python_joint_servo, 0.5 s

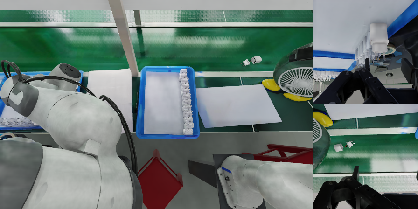R joints -5 -63 -7 -161 -3 127 -9, 347 -446 398, 48 0 -88, 2 100 2, 87. L joints -101 54 81 -165 -14 142 -106, 269 553 116, -26 74 -62, -94 -33 0, 53. Camera 84 1 725, 34 -1 -94, -1 -100 0
right.servo_j([-0.093, -1.102, -0.120, -2.815, -0.046, 2.215, -0.149])
right.gripper.move(0.087)
left.servo_j([-1.766, 0.943, 1.415, -2.880, -0.251, 2.478, -1.842])
left.gripper.move(0.053)

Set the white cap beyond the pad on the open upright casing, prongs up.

finish()
